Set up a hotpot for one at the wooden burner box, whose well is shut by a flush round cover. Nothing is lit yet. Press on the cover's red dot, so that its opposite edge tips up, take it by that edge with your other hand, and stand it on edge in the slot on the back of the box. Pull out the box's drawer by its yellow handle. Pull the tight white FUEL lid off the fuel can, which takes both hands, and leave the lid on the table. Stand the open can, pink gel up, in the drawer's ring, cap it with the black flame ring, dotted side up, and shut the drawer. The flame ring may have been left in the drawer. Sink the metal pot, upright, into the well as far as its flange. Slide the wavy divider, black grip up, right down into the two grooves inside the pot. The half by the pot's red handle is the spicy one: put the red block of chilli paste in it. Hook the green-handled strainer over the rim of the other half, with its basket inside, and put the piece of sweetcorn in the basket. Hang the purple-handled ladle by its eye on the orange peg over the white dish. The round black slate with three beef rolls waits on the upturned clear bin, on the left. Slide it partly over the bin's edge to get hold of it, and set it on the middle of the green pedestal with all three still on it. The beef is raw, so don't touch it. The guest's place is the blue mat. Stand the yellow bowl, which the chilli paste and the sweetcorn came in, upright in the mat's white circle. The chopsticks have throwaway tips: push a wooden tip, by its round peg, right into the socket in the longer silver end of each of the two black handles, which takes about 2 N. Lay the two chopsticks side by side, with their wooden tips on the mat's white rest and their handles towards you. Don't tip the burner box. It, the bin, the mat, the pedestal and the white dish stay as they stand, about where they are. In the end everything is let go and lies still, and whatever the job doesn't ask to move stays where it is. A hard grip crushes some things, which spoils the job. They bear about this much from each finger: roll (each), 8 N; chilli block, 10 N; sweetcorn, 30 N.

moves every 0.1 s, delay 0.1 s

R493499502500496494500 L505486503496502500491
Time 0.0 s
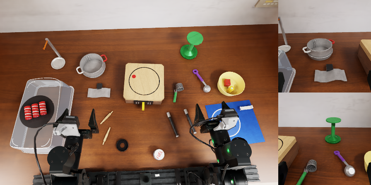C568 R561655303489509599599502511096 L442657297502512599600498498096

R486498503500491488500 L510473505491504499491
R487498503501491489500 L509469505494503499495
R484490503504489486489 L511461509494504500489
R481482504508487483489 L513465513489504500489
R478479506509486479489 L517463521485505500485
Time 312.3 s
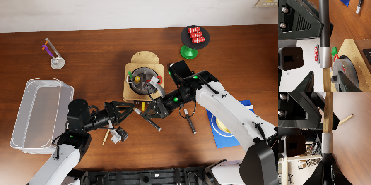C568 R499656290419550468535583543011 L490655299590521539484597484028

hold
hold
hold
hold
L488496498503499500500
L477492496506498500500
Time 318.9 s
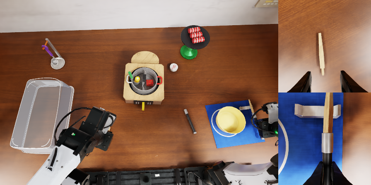C568 R625693293493589545599500515011 L460684276509598519592499461034

L491512491496496503500
L491511492497497503500
L491511492497497503500
L491511492497497503500
L493508494497497502500
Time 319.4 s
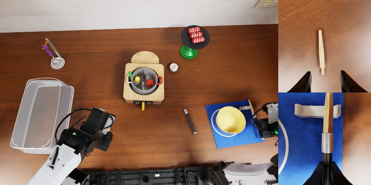C568 R625693293493589545599500515011 L460686275508598517593499462034

L495504497499498502500
L497502499
L498501500
hold
hold
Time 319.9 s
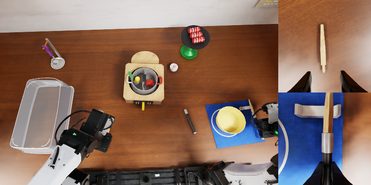C568 R625693293493589545599500515011 L459687274507599515593499464034

R498502499 L497508497498500502500
R496506498499501501491 L496516494496500502500
R496506498 L496514495496500502500
R496508498 L499513500499500501500
R497509498500501500491 L501511505
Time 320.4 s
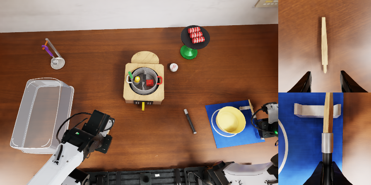C568 R625693293493589545599500515011 L458691272505599512594499465034

R497509498 L501512504501500500500
R495508497 L500508501
R496506497 L500506502
R496504498 L501506504501500499500
R497504498 L501507505
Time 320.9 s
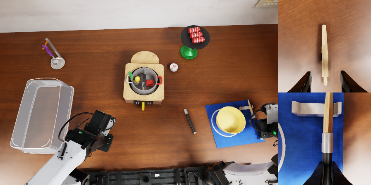C568 R625695293494589546599499515011 L458695274506599514594500465034

R496504498 L501507503
R496504498 L502507503501500499500
R497503498 L502506503
L501503501
hold
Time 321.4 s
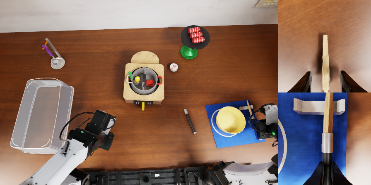C568 R624696293493589545599500515011 L459698276507598516594499466034

hold
hold
L500500500500500500467
L500500500500500500467
L500500500500500500489
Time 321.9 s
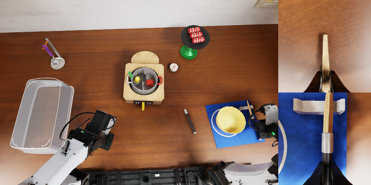C568 R624696293493589545599500514011 L459698276506599516594499466009

L500500500500500500495
L500500500500500500495
L500500500500500500495
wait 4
R500500500500500499514 L503489505502500499495
R500500500500500499509 L505477511505500498495
R500499500500500500505 L503474507503500499495
R501498501 L502473505501500499495
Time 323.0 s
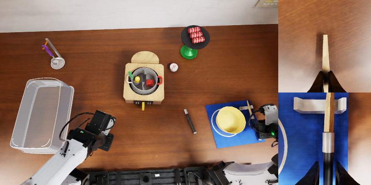C568 R624696292493589545599501514021 L458697275506599514594499466007

R504489503501500498500 L502481503
R508479504502500496500 L503487506
R506471505502500495500 L504489509504500498495
R507463507502499494500 L504489509504500498495
R497459509501498493500 L504489509504500498495
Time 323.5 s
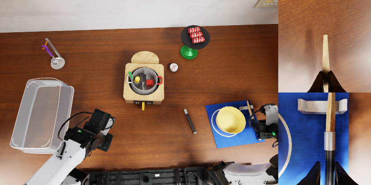C568 R623693292493589545599501514018 L458693274505599513594500466007

R488458510500498493500 L504489509503500499495
R483461511500497494500 L503491507
R480462511500497495500 L502495504
R478463510499498495500
R476459512499498494500
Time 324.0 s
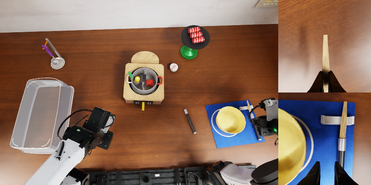C568 R615681293495590543598498517018 L459691276506599515594500466007

R474461511499498494510
R472465509499499496510
R470468507498499497505
R467473507497499497500
R465476507497499497500
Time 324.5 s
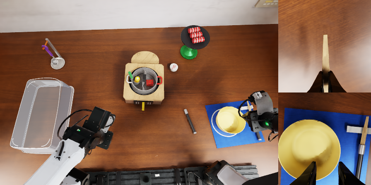C568 R600671295494593537597497523028 L459691276506599515594499466007

R464479506497500498500
R478483505
R477489504498501498500
R471495502496500498500
R462498500494499499500
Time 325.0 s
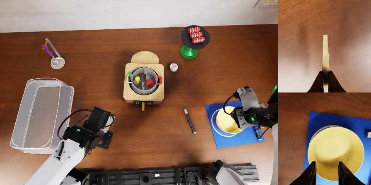C568 R586668296493595531596499527028 L459690276506599515594499466007

R473499498495501499500
R474507496494502499507
R470513494494501498507
R463519492492500498500
R465520496494501498500
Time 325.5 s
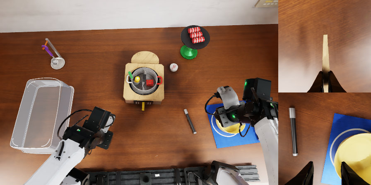C568 R572671295492597522595501531034 L459690276506599515594499466007

R467520501496502497500
R469522502496502497500
R473521501496502498500
R479519501496502498500
R483516501497502498500
